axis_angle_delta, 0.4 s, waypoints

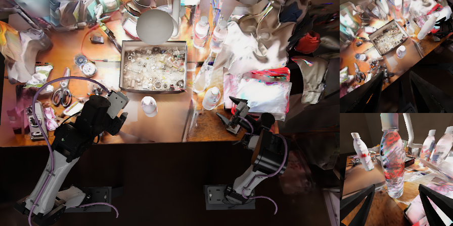R 370 -296 103, 65 75 -11, 76 -65 -1, 88. L 300 116 356, 51 -33 -80, -60 -80 -5, 51. Camera 83 -57 1254, 22 0 -97, -2 -100 0

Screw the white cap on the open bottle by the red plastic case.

right position: -1.4 -0.9 0.9; rotation: 0.17 0.88 0.45 1.1; gripper: 9.0
left position: 0.0 0.0 0.0; gripper: 5.2
